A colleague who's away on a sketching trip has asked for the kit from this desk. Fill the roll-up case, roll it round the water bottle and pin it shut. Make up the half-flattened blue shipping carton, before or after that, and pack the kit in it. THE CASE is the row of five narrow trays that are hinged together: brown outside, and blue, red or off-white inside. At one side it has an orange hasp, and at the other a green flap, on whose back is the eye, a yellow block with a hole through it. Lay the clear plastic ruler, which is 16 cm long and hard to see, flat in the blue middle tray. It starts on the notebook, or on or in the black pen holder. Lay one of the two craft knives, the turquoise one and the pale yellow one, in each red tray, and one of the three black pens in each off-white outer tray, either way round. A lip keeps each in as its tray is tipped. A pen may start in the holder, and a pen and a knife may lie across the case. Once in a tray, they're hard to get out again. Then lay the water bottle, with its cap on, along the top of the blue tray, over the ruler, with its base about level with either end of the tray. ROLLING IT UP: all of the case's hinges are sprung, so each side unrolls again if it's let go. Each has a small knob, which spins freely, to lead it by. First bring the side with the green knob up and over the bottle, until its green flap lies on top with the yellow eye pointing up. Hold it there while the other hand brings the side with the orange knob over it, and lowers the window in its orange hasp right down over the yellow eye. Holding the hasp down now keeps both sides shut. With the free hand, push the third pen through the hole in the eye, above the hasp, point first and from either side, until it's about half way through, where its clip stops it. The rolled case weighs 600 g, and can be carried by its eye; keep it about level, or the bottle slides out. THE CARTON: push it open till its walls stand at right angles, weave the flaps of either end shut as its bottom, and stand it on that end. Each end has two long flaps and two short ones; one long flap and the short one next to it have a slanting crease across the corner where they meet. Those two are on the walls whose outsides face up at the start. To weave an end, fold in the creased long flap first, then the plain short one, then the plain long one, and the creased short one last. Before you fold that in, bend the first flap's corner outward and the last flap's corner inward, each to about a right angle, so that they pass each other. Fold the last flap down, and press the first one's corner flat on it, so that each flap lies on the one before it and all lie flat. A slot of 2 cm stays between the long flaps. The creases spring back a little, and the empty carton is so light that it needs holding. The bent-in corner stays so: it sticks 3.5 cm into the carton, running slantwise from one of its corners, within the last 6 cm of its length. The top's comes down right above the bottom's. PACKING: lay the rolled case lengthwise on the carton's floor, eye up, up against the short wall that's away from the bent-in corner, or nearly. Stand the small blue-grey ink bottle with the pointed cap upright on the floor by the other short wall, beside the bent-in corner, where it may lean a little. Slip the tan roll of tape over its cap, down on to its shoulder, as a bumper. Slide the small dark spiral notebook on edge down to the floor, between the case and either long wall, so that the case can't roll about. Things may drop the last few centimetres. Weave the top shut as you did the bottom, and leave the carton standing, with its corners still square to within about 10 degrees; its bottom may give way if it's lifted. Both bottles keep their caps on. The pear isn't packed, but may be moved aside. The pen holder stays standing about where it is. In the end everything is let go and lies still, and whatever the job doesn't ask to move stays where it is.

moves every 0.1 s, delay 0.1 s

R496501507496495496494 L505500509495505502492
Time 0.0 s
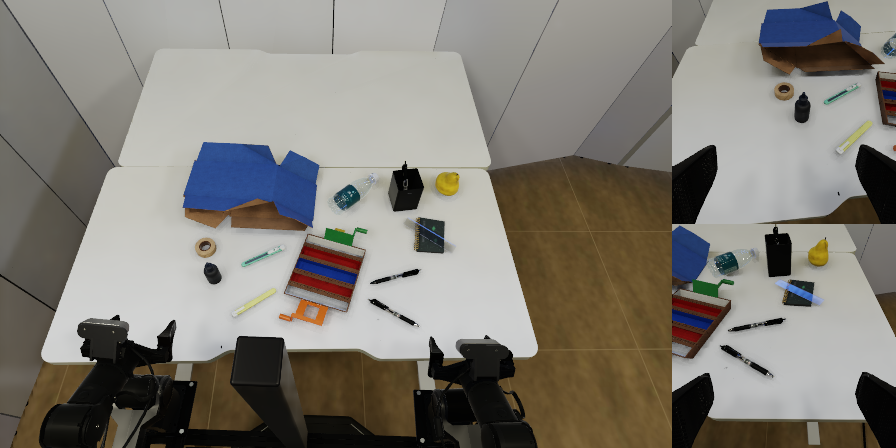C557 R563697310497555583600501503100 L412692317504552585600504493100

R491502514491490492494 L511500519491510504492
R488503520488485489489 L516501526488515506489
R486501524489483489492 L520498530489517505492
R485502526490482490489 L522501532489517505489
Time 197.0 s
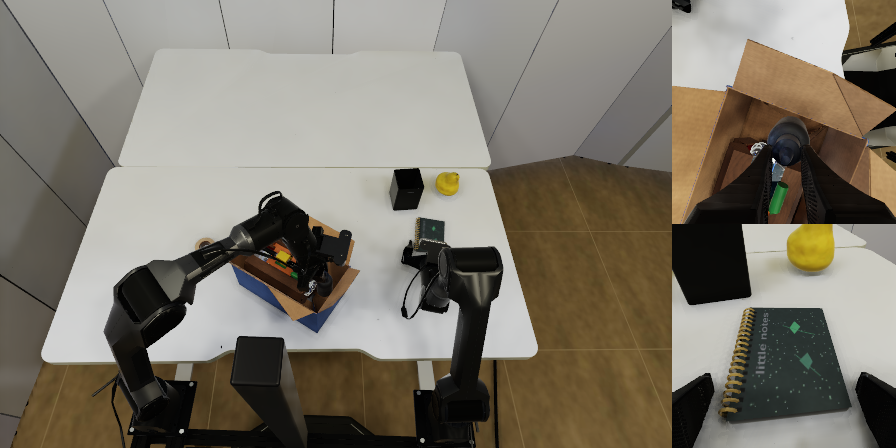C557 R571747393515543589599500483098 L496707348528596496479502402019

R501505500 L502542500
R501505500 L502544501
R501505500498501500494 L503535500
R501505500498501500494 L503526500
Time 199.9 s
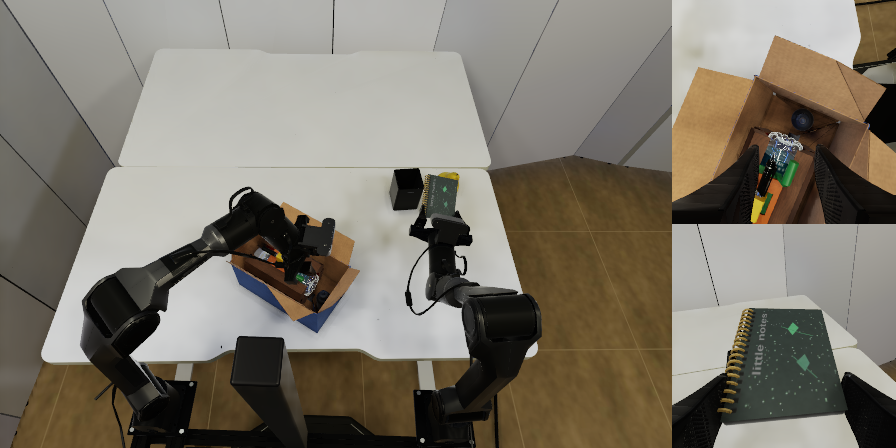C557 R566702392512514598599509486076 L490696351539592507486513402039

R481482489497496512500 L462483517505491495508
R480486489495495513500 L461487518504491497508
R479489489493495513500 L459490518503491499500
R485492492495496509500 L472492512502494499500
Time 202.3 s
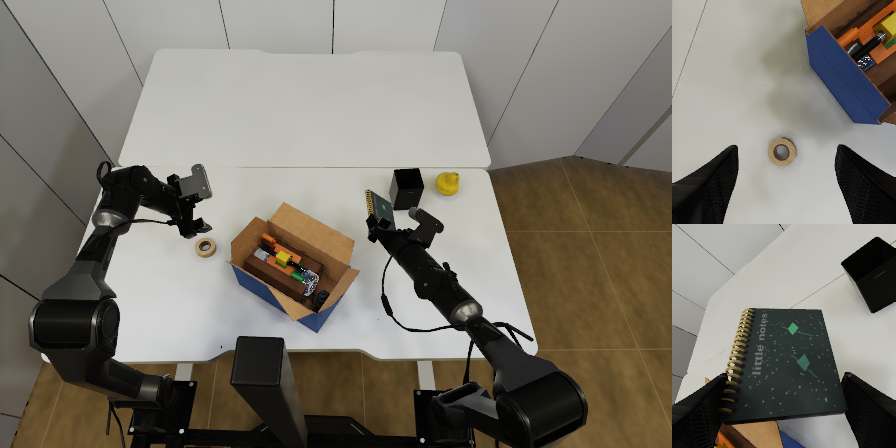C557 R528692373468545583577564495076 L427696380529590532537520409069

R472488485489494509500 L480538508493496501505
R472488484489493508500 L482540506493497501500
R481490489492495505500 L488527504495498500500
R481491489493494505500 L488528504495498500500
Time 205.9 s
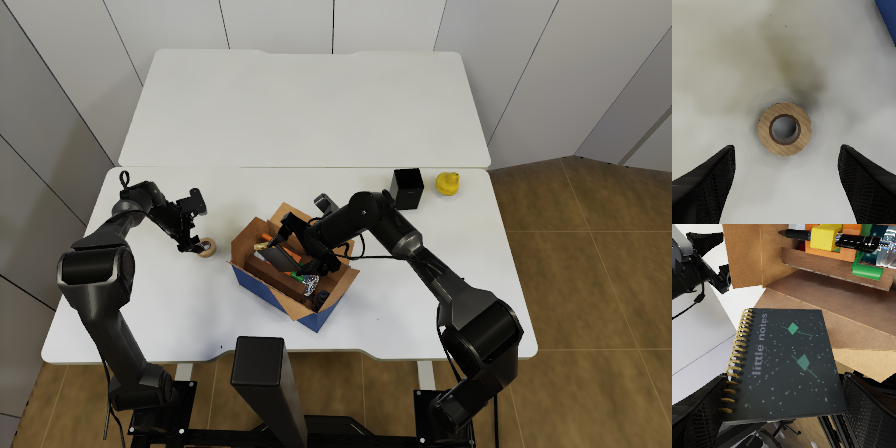C557 R476681345431573498567562459076 L413732386524596513547500412073

R497496494499497501500
R498497495
R498497496
R498497496
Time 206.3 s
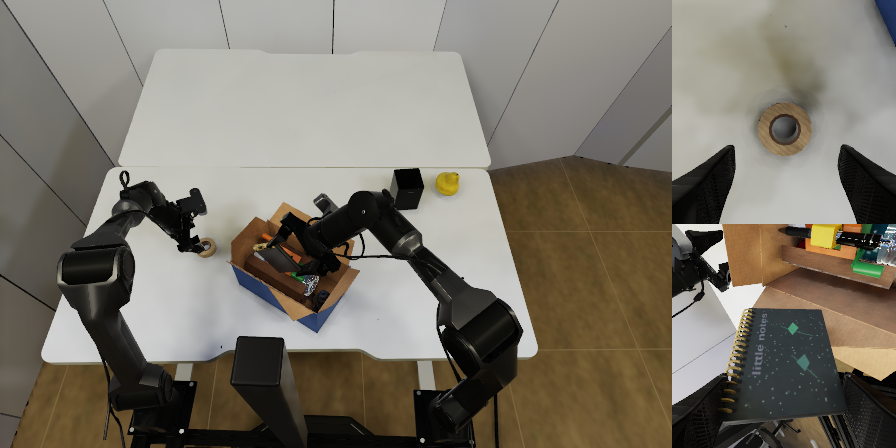C557 R476681344431573498567562459076 L413732386524596513547500412073

R499497496
R499497496
R498497496
R498497496
R498497496
R499497496
R499497496
R498497496
R498497496
R498497496
R499497496
R499497496
R498497496
R498497496
R494510497495498496500
R491523499492499491500
R490534500490499487500
R493539500490499486500
R496540500491499488500
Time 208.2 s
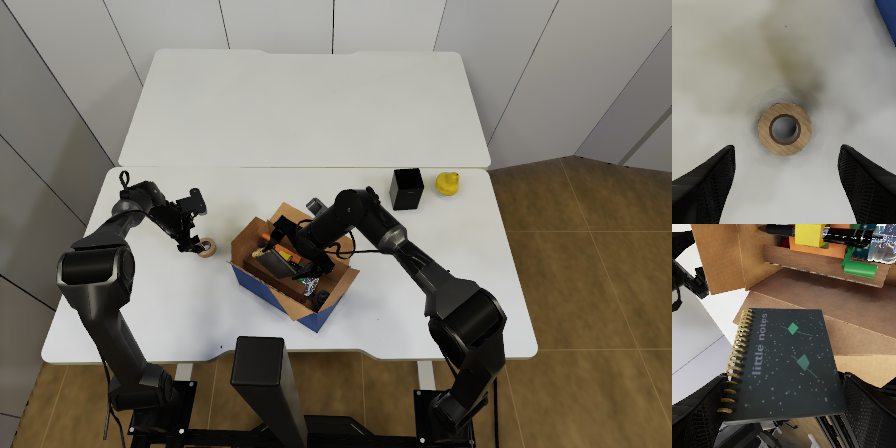C557 R473689345438578491572552454076 L413732386524596513547500412073

R497539500493499490500
R498538500496498493500 L501511502
R499539499498498496500 L502522503
R499540499 L503532503
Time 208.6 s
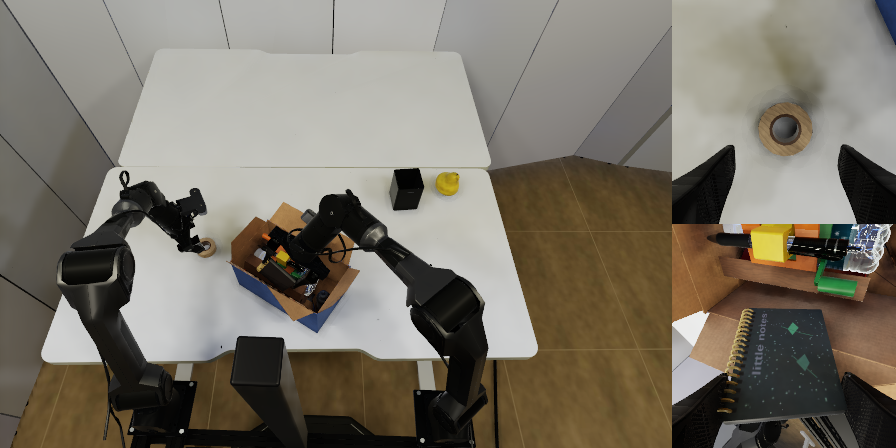C557 R473702346446583485577540450076 L413733386524596513546501411073

R499541500 L505538501
R498540500 L506534500
R498541500 L507528500
R497532499 L507520499
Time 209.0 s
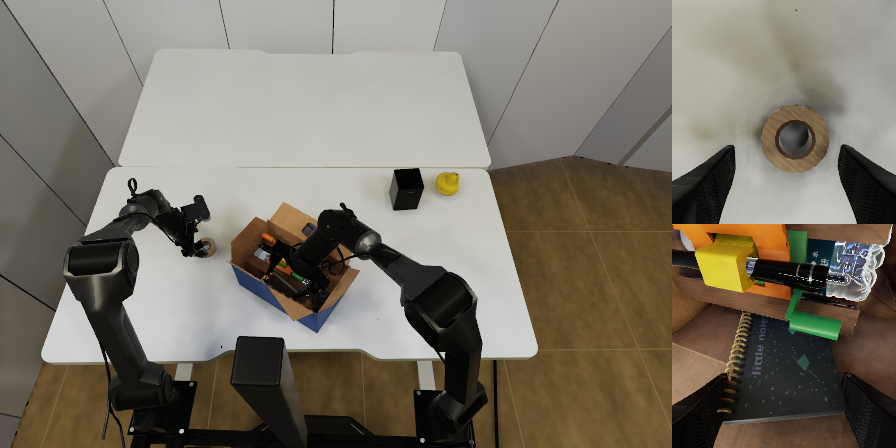C557 R473716345448584484578539451076 L413742388523596514547501412073

R497524499 L506515497
R497513499 L506511496
R498507498 L505508496
R498503498 L505507496
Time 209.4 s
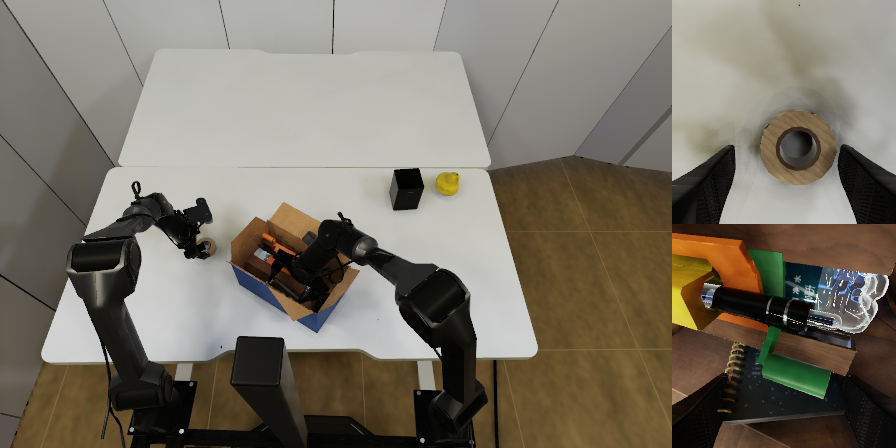C557 R473724346448584484578539451076 L413745388523596514547502412073

R499502498 L505507496
R499501498 L505507496498500499494
R498501497 L505507496498500499494
R498501498 L504506496499500499488
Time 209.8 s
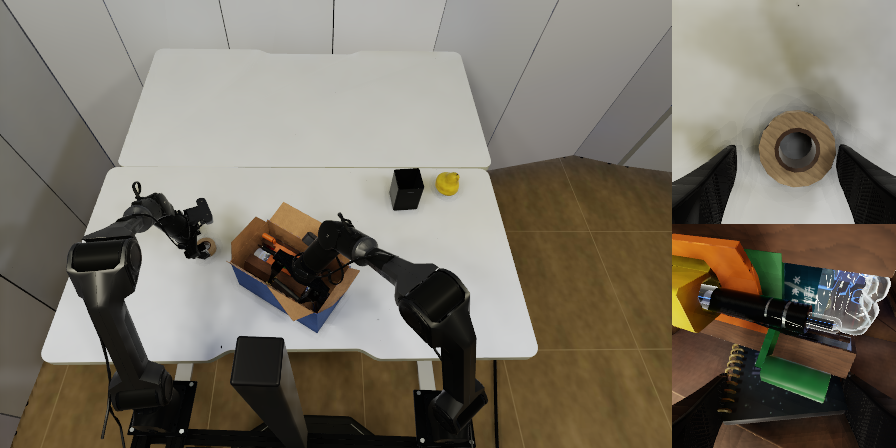C557 R473724346448584484578539451076 L413745388523596514547501411069

R499501498 L504505497499500499488
R499501498 L503505497499500499488
R498501498 L503504498499500500488
R498501498 L503504498499500500488
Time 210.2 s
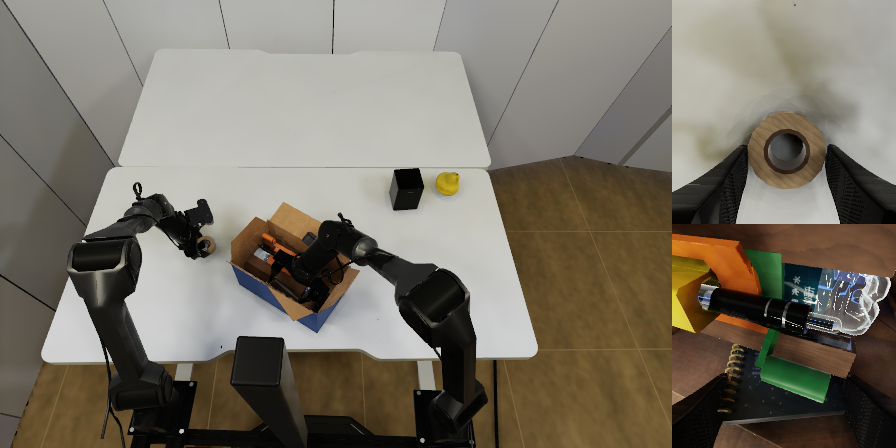C557 R473724345448584484578539451076 L414745388524596514546501411054

R499501498 L503504498499499500488
R499501498 L503504498499500500494
R498501498 L502504498499500500494
R499501498499499501514 L502504498499500500494
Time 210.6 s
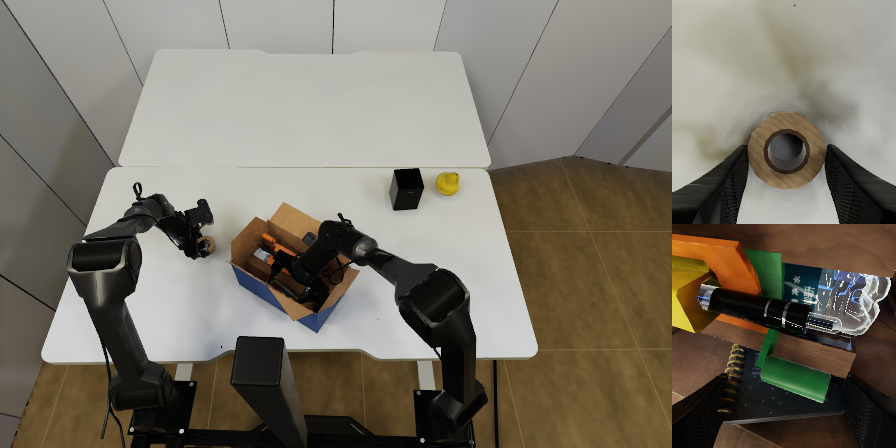C557 R473724345448584484578539451076 L414745388524596514546501411054

R499500498499499501511 L502504498499500500504
R499500498500499501506 L502504498
R499501498 L503504498
R499501498 L502504498
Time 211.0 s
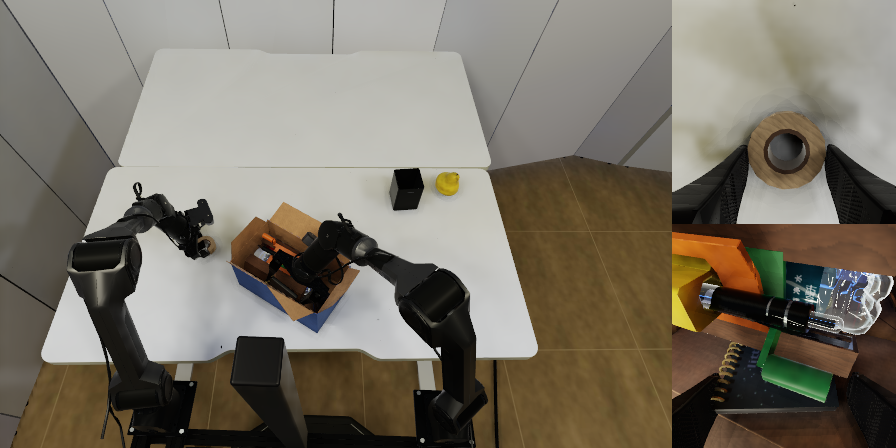C557 R473724345447584484578540451087 L414745388524596514546501411054

R499501498 L502504498
R500501497 L502504498
R500501497 L502504498
R499501497 L502504498
R500501497 L502504498
R500486497 L502503498
R500471497 L502503498
R499469497 L502503498
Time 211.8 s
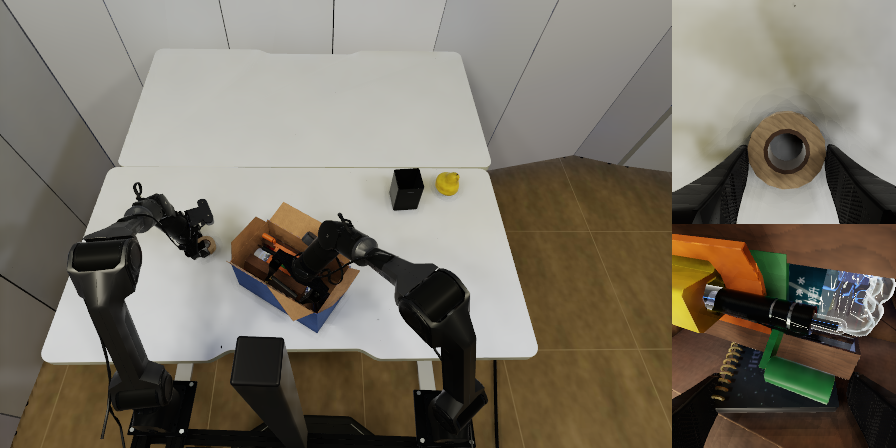C557 R472723346447583485577540451087 L414745388524596514546501411054

R501460496 L504482498500500500500
R502454495 L507460498501501500500
R502448495501499502500 L517444500505504500500
R502445495503499504500 L524434503510507500500
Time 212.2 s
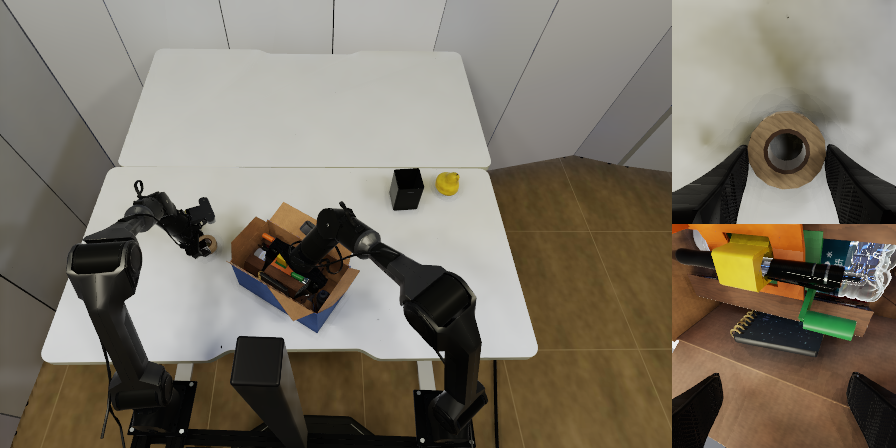C557 R472711346446583485577541451087 L416741387524596514545502411054

R511458496507497503500 L527440504512508500500
R520472498511495501500 L526448502511507500500
R526482501513495500500 L523453502509506500500
R529488502515494498500 L523455501509506499500
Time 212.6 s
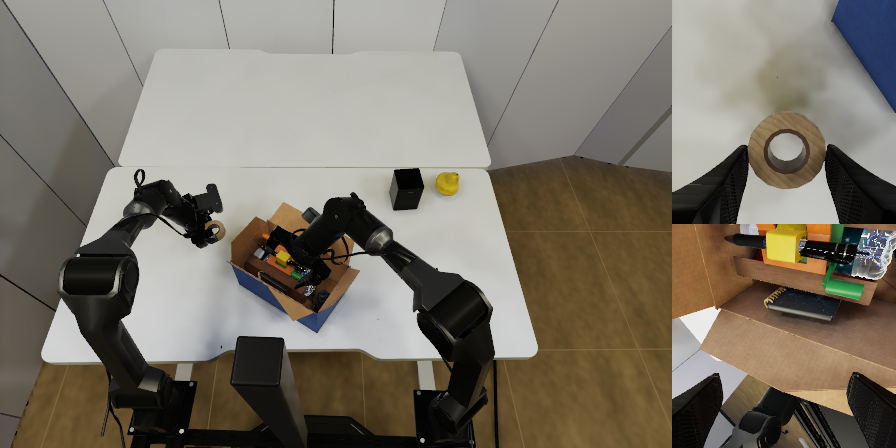C557 R474698346443582491576548456087 L425724388525594523537512408054

R529489502516494498500 L523455501509506499500
R528488503516494498500 L523455500509507499500
R528489503516494498500 L525455499509507499500
R528490503516494497500 L526456497509507499500
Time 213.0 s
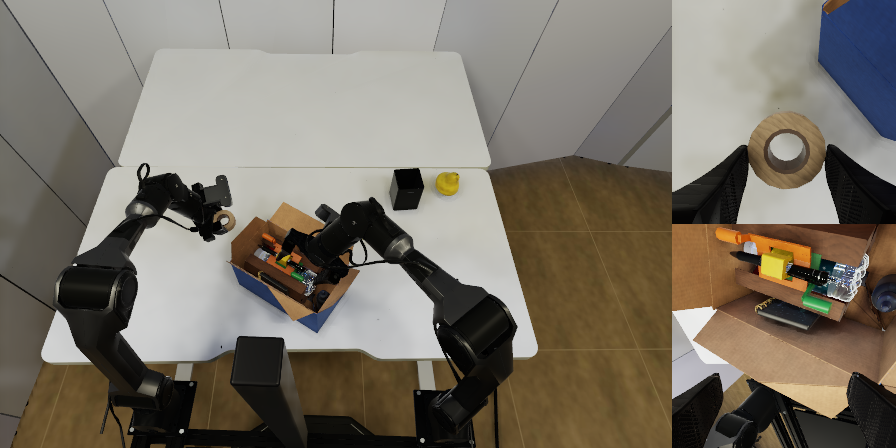C557 R483695346446584500580551468087 L434713388529591529530520407054

R528492503516494497500 L526457496509507499500
R529493503516494497500 L527458495509507498500
R529493502516494496500 L528458494508508498500
R529494501516494496500 L529460493508508498500
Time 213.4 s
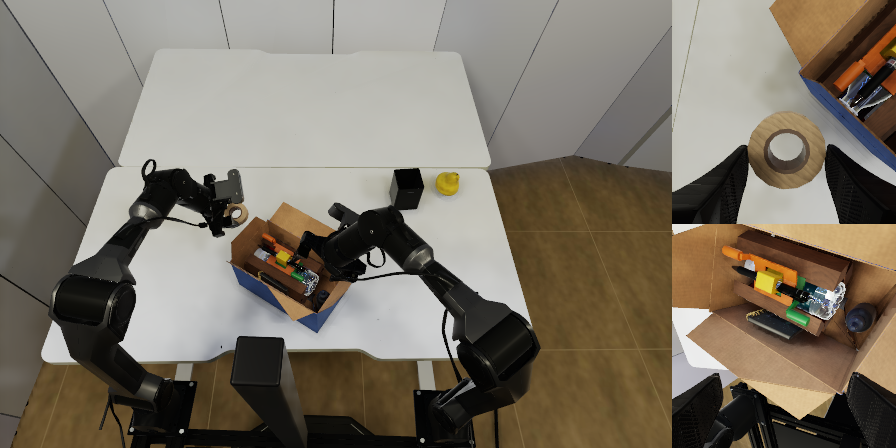C557 R492693346448585510583553481087 L444702386533588533522527406054

R529495501516494495500 L530461491507508498500
R529496501516493494500 L531463489506509498500
R529497500515493494500 L531464488506509498500
R529498500515493494500 L532467486505509498500
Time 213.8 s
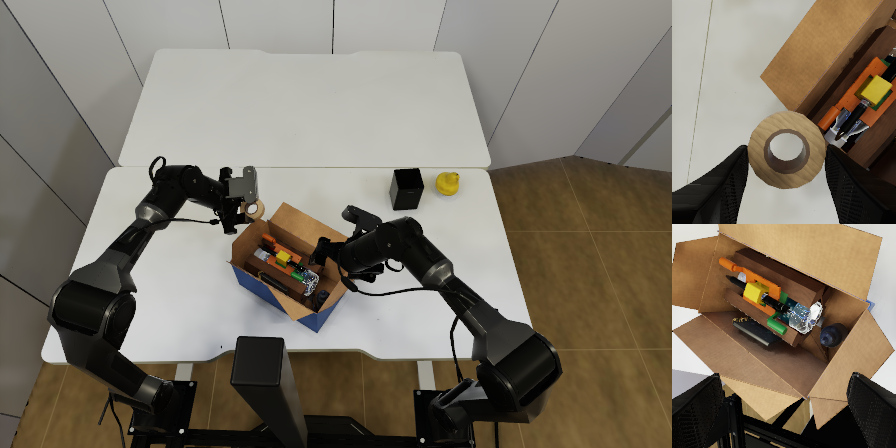C557 R501692345452585520587550494087 L455693383539586535512533406054

R529499499515493493500 L532469484504509498500
R529500499515493493500 L532471483504509498500
R529501499515493492500 L532475480502510498500
R529503498514493492500 L532479477501510499500
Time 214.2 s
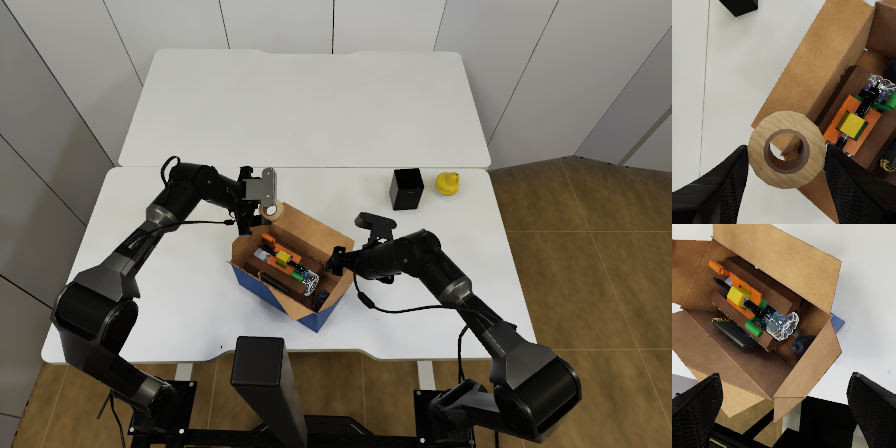C557 R510692344456585529590543508087 L467686378544584532501535406054

R528503498514493492500 L532481476500510499500
R528505498513493491500 L531488474499510500500
R528506497513493490500 L530494473498510501500
R527507497513493490500 L529499473496510502500
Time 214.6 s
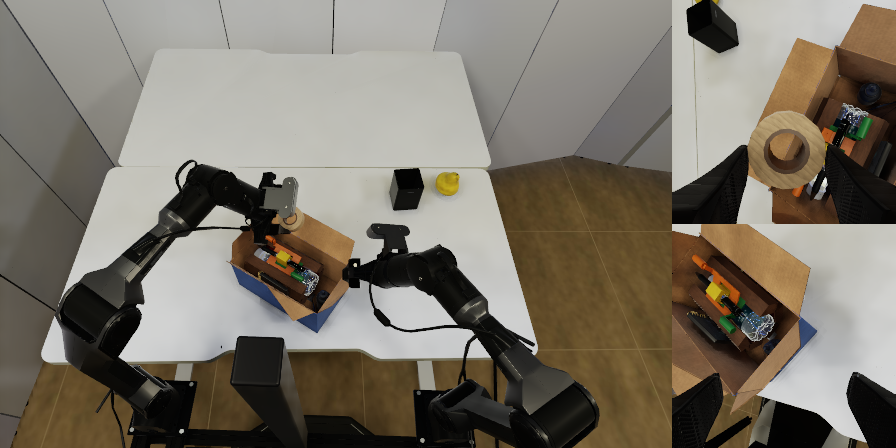C557 R519694343462585537592533519087 L479683369548584526489535407054

R527508497512492489500 L527504473495510503500
R527509497511492489500 L525507472494510504500
R525509497510493490500 L522508474495509504500
R518506498508495492500 L514504482496506503500
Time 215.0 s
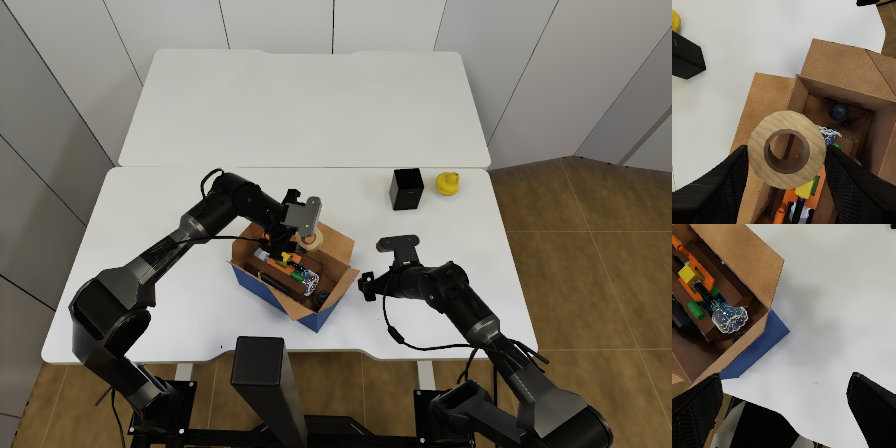C557 R527697341468585543593520529087 L488686359547587514476528407054

R515505498507495493500 L510504486497504503500
R513505498506495494500 L507503488497503502500
R512505498506495494500 L507504488497503502500
R511505499505496495500 L505503489498503502500
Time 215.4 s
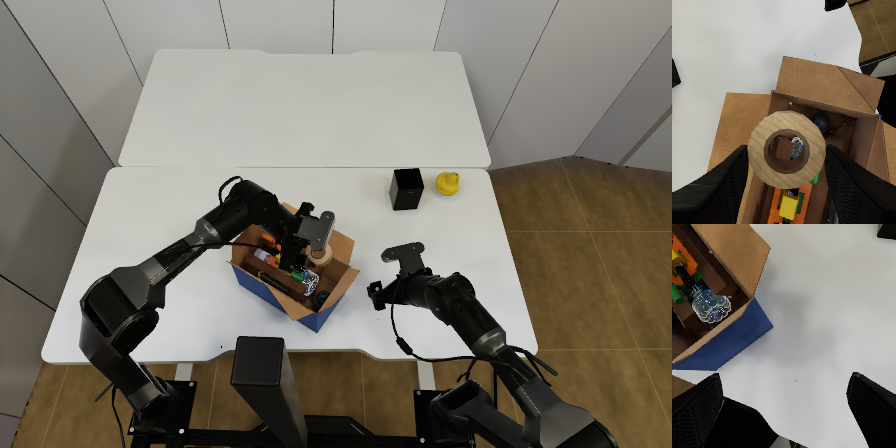C557 R532700340472584546593512535087 L493690353545589508469523408054

R510503500504497496500 L504503491498503502500
R508502500504497496500 L502502492498502502500
R507501500504498496500 L501502493498502502500
R507502500504498497500 L500502494498501502500
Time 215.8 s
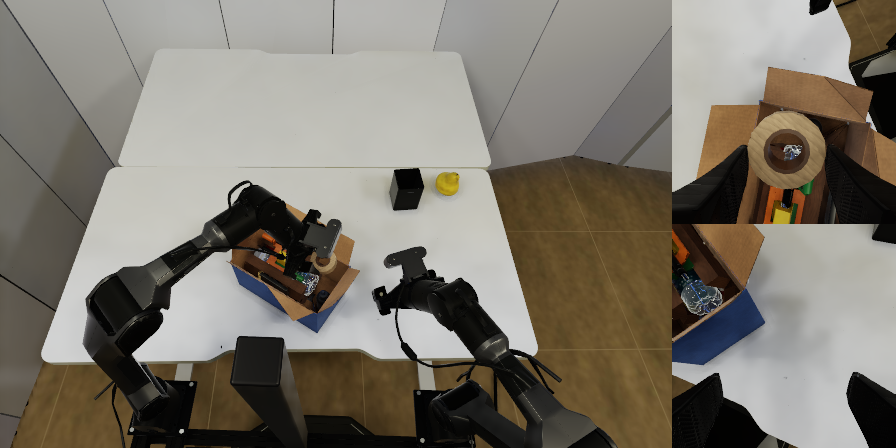C557 R534701339474584548592507538087 L495692350544590504466521409054

R506502499503498497500 L500502494498501502500
R505501499503497497500 L500502494498501502500
R504500500503498498500 L499500496
R503499501502498498500 L497498498
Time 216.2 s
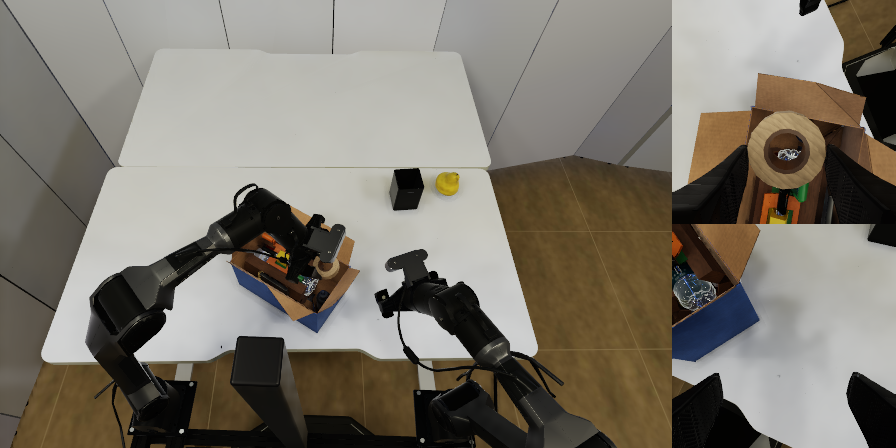C557 R536702339476584549592504539087 L496693348542591502463519409054

R502499501 L496497500
R502498501 L496496500
R502498501 L496496500
R502498501 L497496500
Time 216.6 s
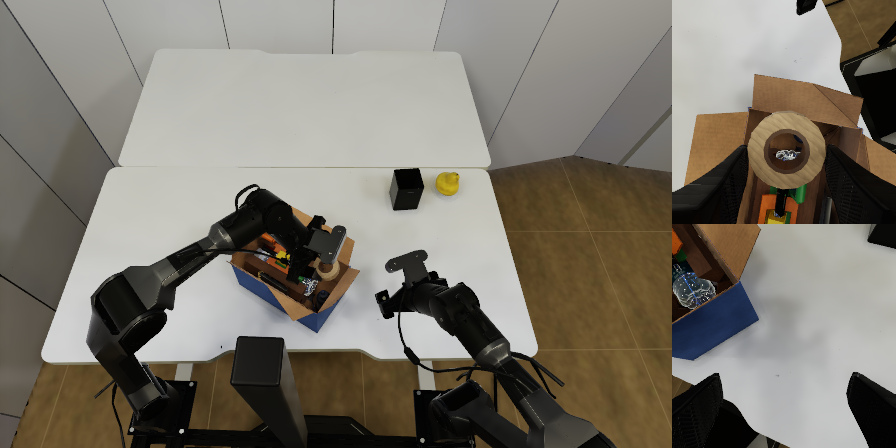C557 R536703338476584549592503540087 L496694347542591501463518409054

R502498501 L497496501
R502498501 L497496501
R502498501 L496496501
R502499501 L496495501
L496495501
L497495501
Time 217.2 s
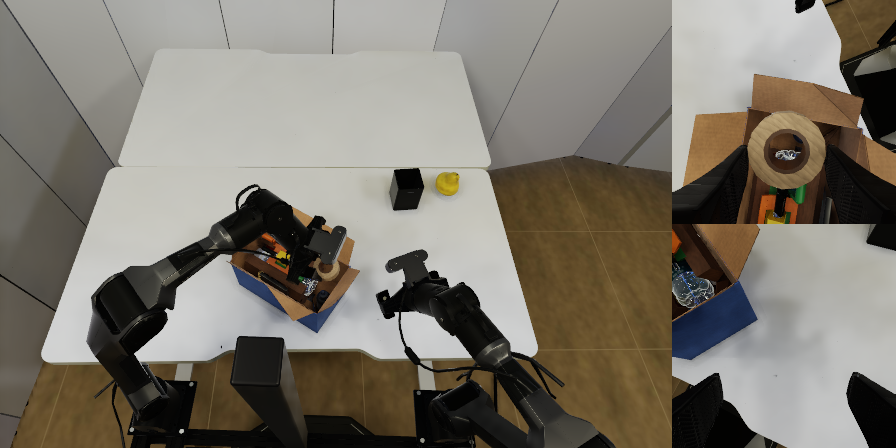C557 R536703339476584549591502541087 L497694347542591501463518409054

L496495501
L496495500
L497495501
L497495501
L496495501
L496495501
L497495501
L497495501
L496495501
L496495501
L496495501
L497495501
L497495501
L497495501
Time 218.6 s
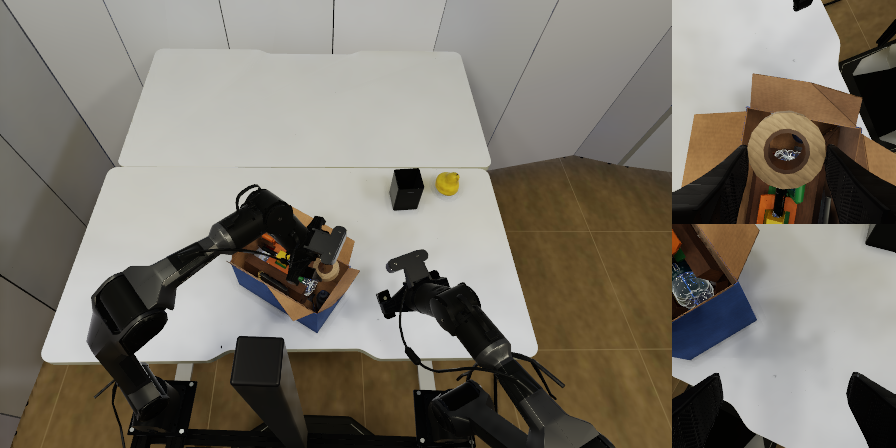C557 R537702339476584549591502541087 L496694347541591501463518409054

L497495502
L498495502
R512500498501503500500 L495509500498499503500
R524501497501505500500 L492524499495499507500
R532502496501507499500 L492536499493499510500
R533504495500507500500 L494543500491499511500
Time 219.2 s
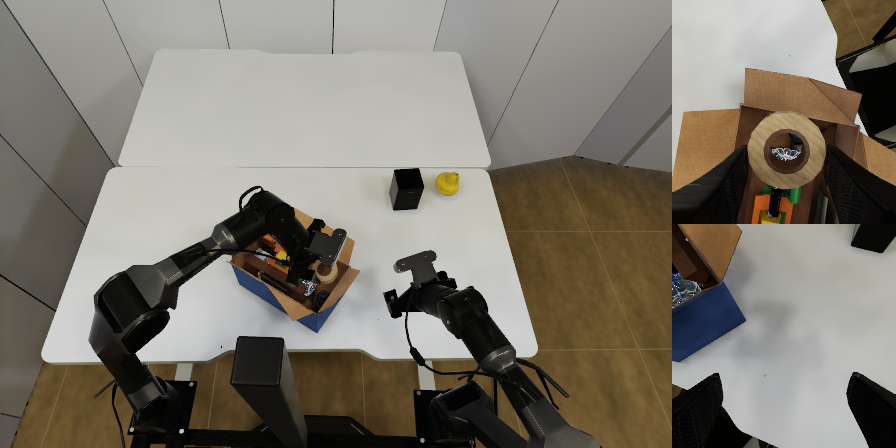C557 R542702339479582553593500537087 L495698347538593499462514408054

R521504494498504500500 L496543501492499510500
R509504494 L497542501493499509500
R500504495 L497541501496499506500
R498503495 L499541502
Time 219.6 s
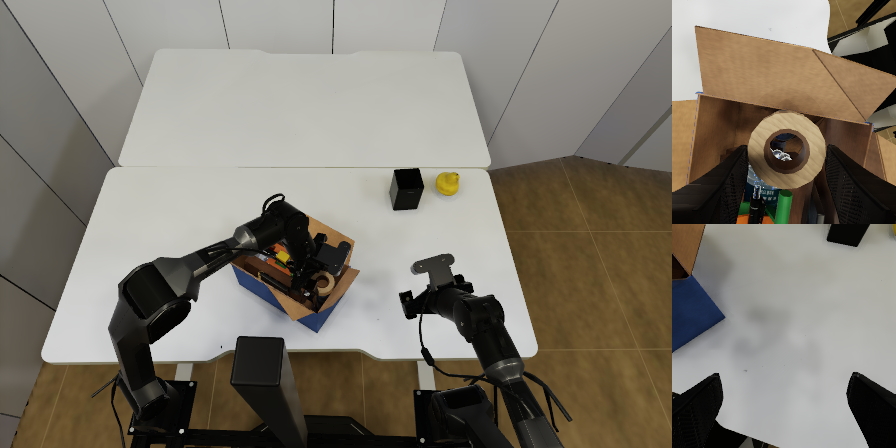C557 R549702338482582555594499533087 L494713347526596490462501408054

R498503495 L500534502
R498503496 L501523503
R498503496 L502511502
R498503496 L502505502
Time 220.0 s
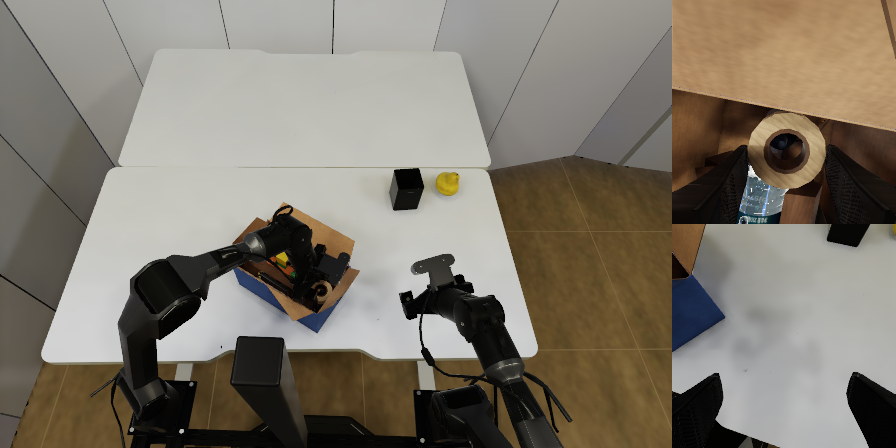C557 R549702338482582555594498533087 L494725347524597490463499407054

R498504496 L501503501
R498504496 L499502500
R498503496 L499502500
R498503496 L499502500
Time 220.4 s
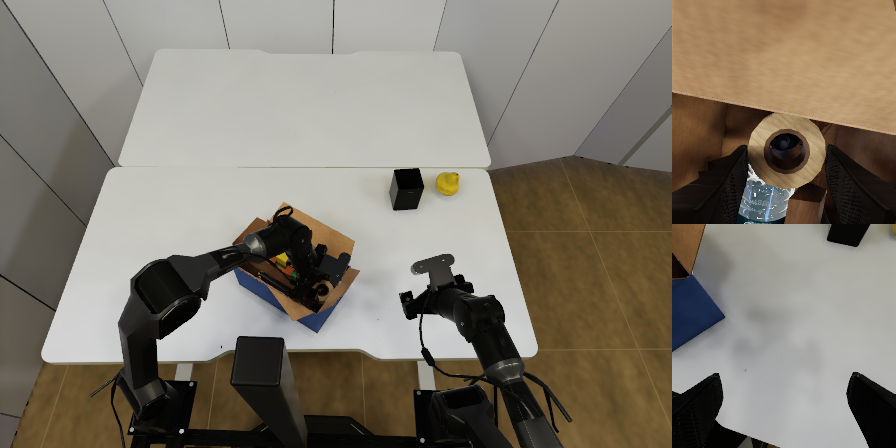C557 R549702338482582555594498533087 L494725347525596491463501407054

R498503496 L499502500500500500514
R498503496 L499502500500500500511
R498503496 L499502500500500500506
R498503496 L499502500
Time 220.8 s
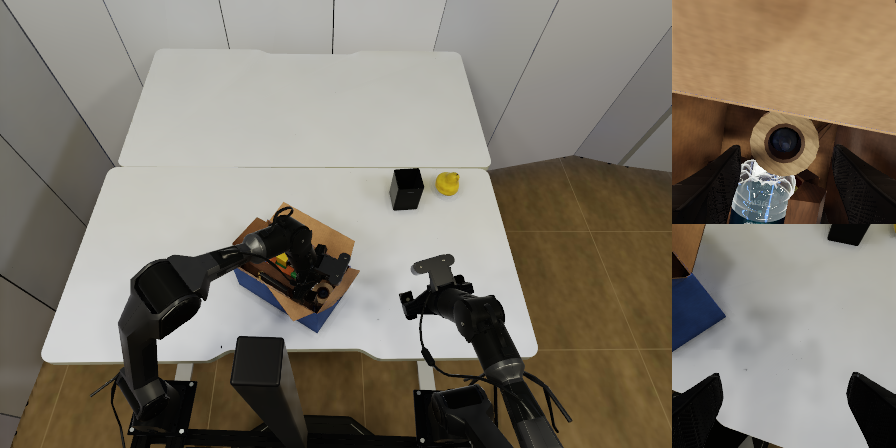C557 R549702338482582554594499533087 L494725347525596490463500407065

R499502498
R499502499
hold
hold
hold
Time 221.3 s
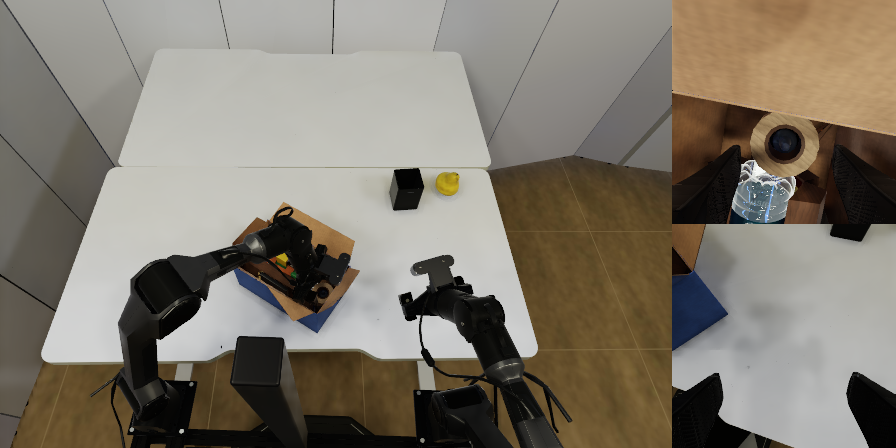C557 R549702337482583553594500533087 L494725347525596490463501407065

hold
L499486500
L499470500
L499468500
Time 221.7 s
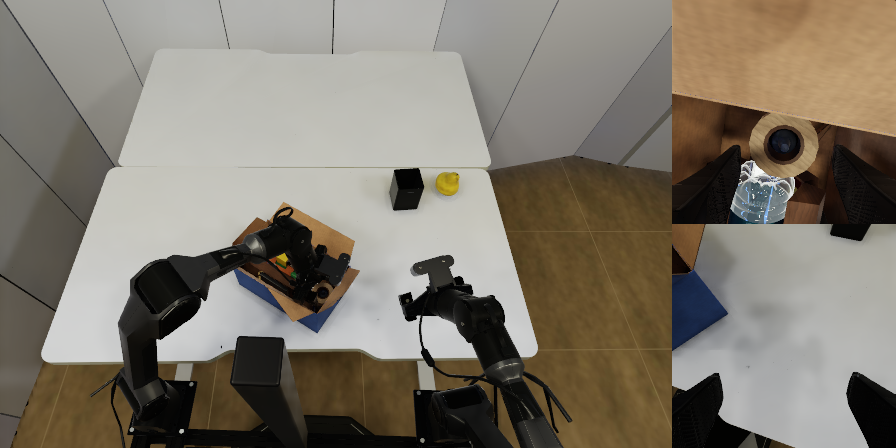C557 R549703337482583553594500533087 L494725347525596490463500407065

L499458501502500496500
L500452501504500494500
L500458501504500494500
L501455501506499492500
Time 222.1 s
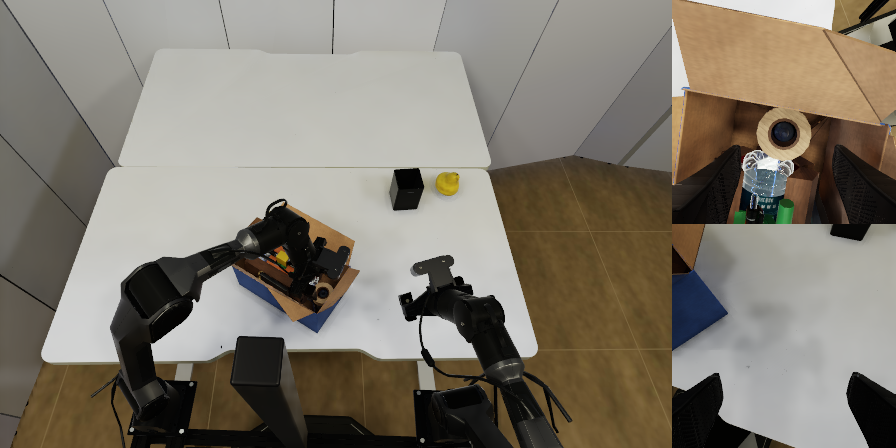C557 R549703337482583553594500533087 L494715347527596492462503408065

L501452501507499490500
L501459501506499491500
L508470495508493492494
L516480489511488493494
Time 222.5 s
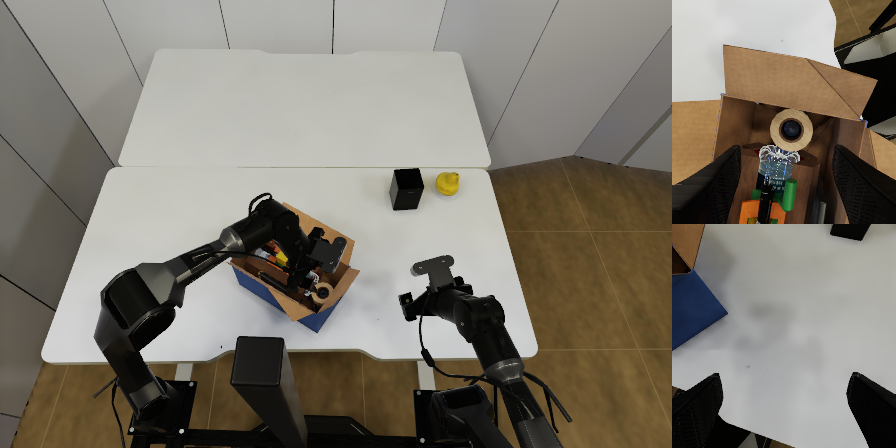C557 R549703337482583553594500533087 L494704347535594498463512408063

L522486484514483493488
L524487484515481494488
L524486485515480493488
L523485486516480493488
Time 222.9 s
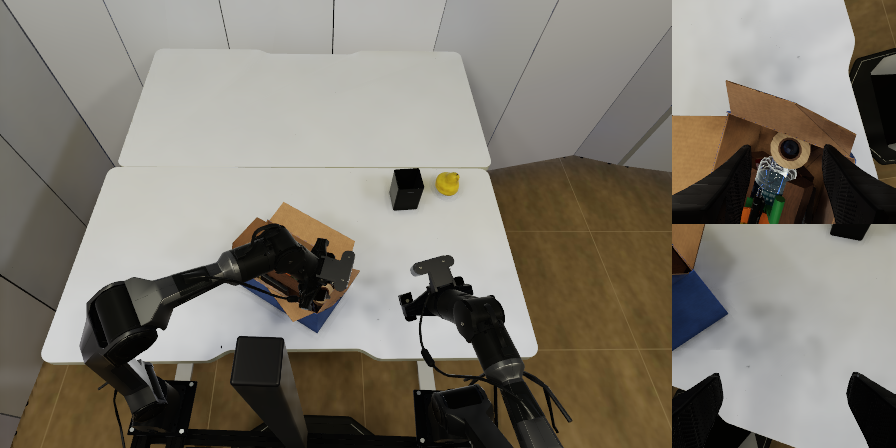C557 R549703337482583553594500533087 L501703340538591517478527406048

L523485487516480492488
L523484487516479492488
L519492490516479491488
L514503494515479492488
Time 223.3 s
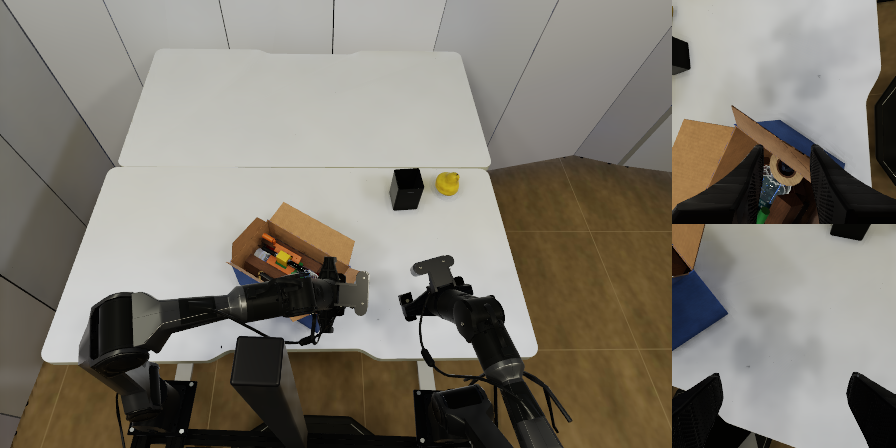C557 R549703337482583553594500533087 L508701334537584540499544410029

L505511500512483494488
L501510504509487495488
L499507506507490496490
L499505505505492496492
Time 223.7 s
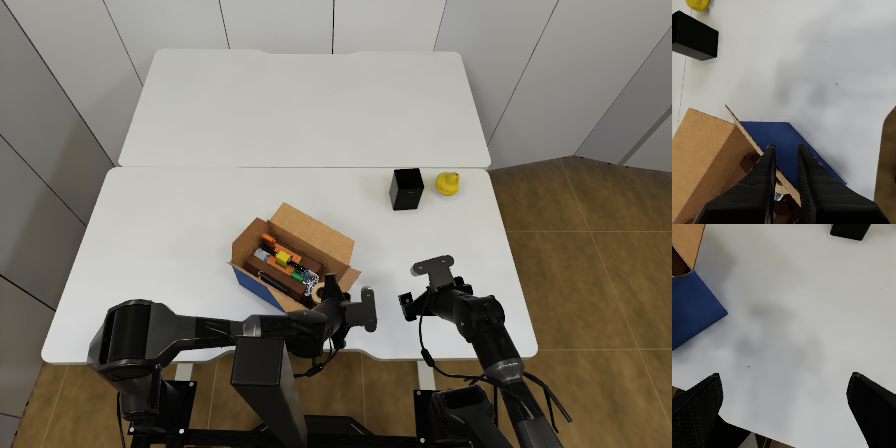C557 R549703337482583553594500533087 L510705333534575557515555418011

L498507505504493497494
L496507505503494498500
L496508505503494499500
L494509506503493500500
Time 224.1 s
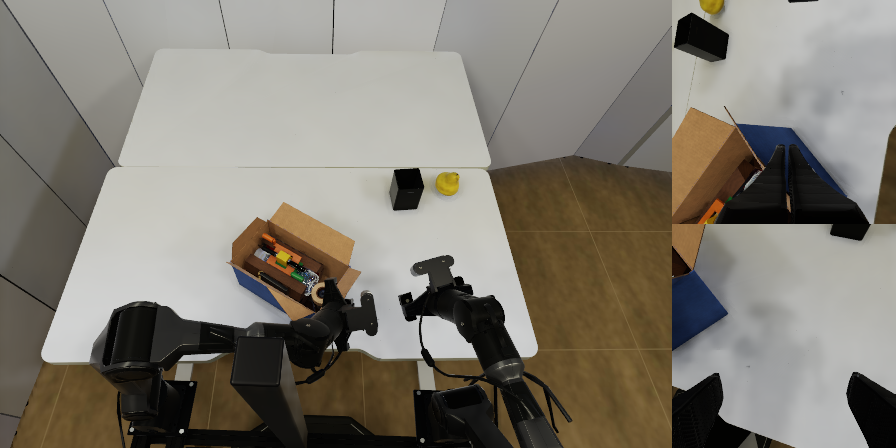C557 R549703337482583553594500533087 L511707333535571561520558421000

L493509506502493500500
L492507506501494501500
L492506506501494502500
L492505506500494502500
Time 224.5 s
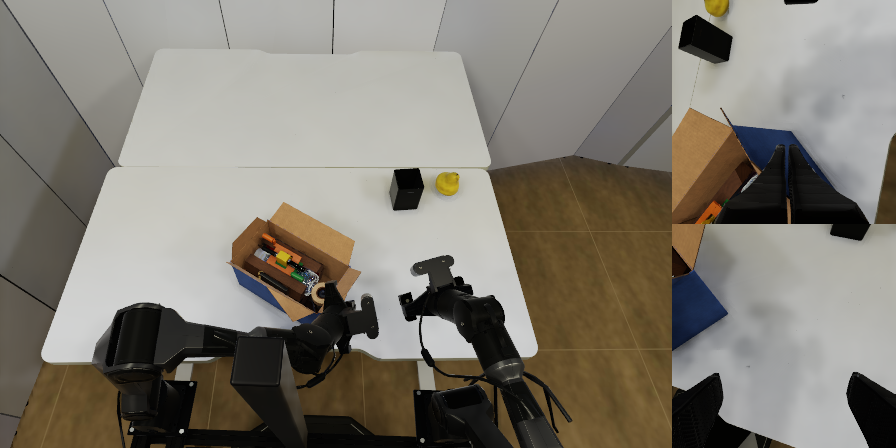C557 R549703337482583553594500533087 L512708332536569563522559422000

L491505506500494502500
L491504506500494502500
L491504506500494502500
L491504506500495502500
L491504506500495502500
L491504506500494502500
L491504506500494502500
L491504506500495502500
L491504506500495502500
L491504506500495502500
L491504506500495502500
L491504506500495502500
L491504506500495502500
